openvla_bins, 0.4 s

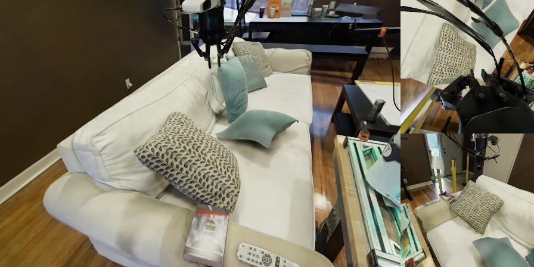R 47 -235 713, 10 75 66, 99 -15 1, 28. Camera 961, -4 -81 -58

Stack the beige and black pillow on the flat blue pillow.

85 186 80 186 111 84 213
